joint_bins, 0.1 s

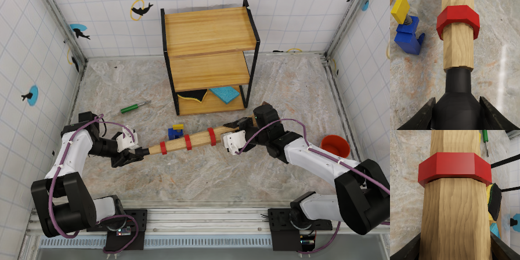R joints 29 73 34 0 -24 -78, 273 -78 124, 43 69 -58, 68 17 71, 54. L joints 12 72 44 -63 45 90, 202 229 121, 15 -69 -71, -97 -23 2, 40. Camera -179 5 951, 49 3 -87, 0 -100 -4

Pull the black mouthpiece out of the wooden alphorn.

128 128 128 127 128 128 110 130 129 129 126 127 131 79
